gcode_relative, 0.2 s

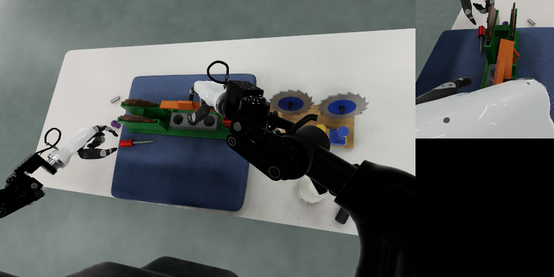R 433 61 173, -26 78 -57, 96 20 -17, 39, tips -36 117 223, -30 171 204, -40 120 159, -60 125 150, -80 130 142. L 348 322 74, 17 -81 -56, 98 19 4, 36, tips 36 119 224, 31 171 208, 41 123 159, 61 128 151, 82 135 145. Camera 228 -136 745, 22 23 -95, 14 -97 -20

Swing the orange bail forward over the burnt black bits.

T1 G91 G1 X-4.5 Y-0.9 Z-0.8 A0.0 B-0.3 C0.9 S38.2
T2 G91 G1 X0.0 Y0.0 Z0.0 A0.0 B0.0 C0.0 S40.5
